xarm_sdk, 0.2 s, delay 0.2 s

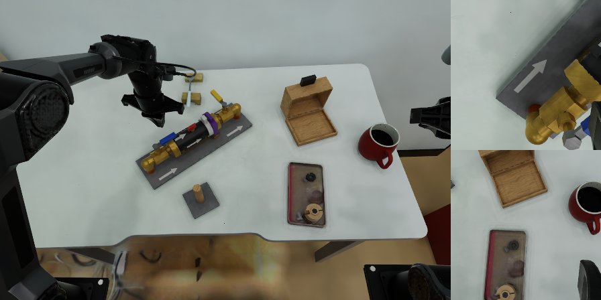R 230 -312 365, 55 -1 -83, -8 -100 -4, 12. L 403 173 148, 1 0 -100, -23 -97 0, 0. Camera -10 0 728, 48 2 -87, -3 -100 -3
right.set_servo_cartesian([229.8, -312.2, 365.5, -177.0, -33.4, -6.2])
right.set_gripper_position(99)
left.set_servo_cartesian([402.7, 173.1, 148.0, -180.0, -0.3, -13.5])
left.set_gripper_position(0)

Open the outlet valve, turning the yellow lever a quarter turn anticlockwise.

right.set_servo_cartesian([229.8, -312.3, 365.4, -177.2, -33.4, -6.1])
right.set_gripper_position(96)
left.set_servo_cartesian([432.1, 137.0, 153.4, -180.6, -6.7, -16.4])
